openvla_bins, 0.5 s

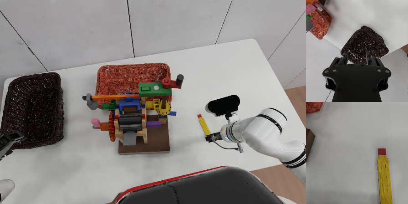R 223 124 764, -6 22 97, 95 -29 12, 35. L -343 104 509, -3 -6 100, -69 72 2, 41. Camera 792, 0 -45 -89

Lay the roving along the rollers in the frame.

128 128 128 128 128 128 155 114 120 143 159 132 132 181
